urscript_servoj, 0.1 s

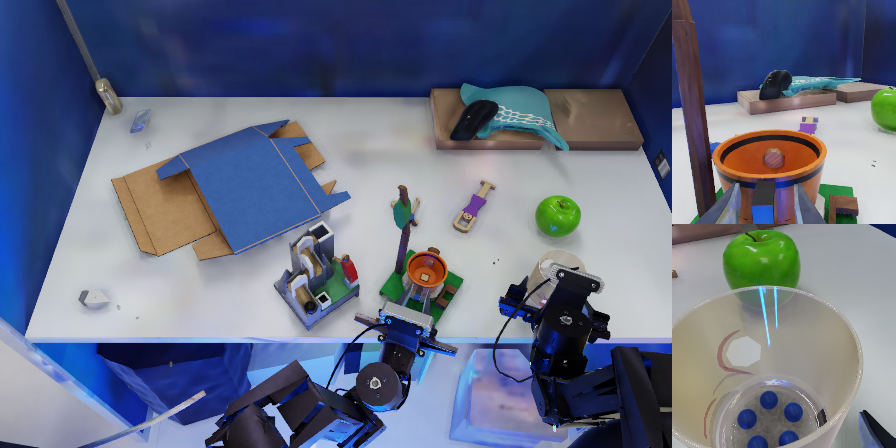R joints -4 100 23 58 17 8, 393 -389 53, 86 -38 -34, -41 -91 0, 87. L joints -59 154 83 87 -32 9, 396 -159 60, 89 -41 20, -42 -91 2, 26. Camera -6 3 854, 57 -3 -82, -6 -100 0
servoj([-0.0707, 1.7421, 0.3973, 1.0075, 0.3021, 0.1358]) # right
rq_move(2) # right
servoj([-1.0336, 2.6890, 1.4402, 1.5100, -0.5607, 0.1571]) # left
rq_move(181) # left

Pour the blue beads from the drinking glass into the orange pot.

servoj([-0.0904, 1.8110, 0.4508, 1.0332, 0.2757, 0.1231]) # right
rq_move(0) # right
servoj([-1.0431, 2.6433, 1.3803, 1.4701, -0.5751, 0.1367]) # left
rq_move(179) # left
